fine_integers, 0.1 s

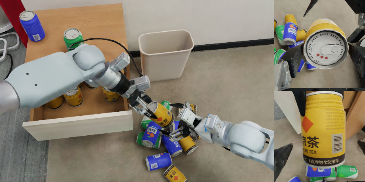R 431 -159 383, 59 61 -53, 78 -59 19, 101. L 447 -125 414, -34 -64 -68, -92 10 37, 66. Camera 86 1 1193, 50 -9 -86, -17 -98 0
43106,-15936,38327,-22012,-12394,-13498,10081,44736,-12526,41421,16904,-16205,2765,6577

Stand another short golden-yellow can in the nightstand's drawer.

41098,-18833,35991,-22322,-12378,-13128,10058,45900,-11426,45092,16759,-17319,2675,2497
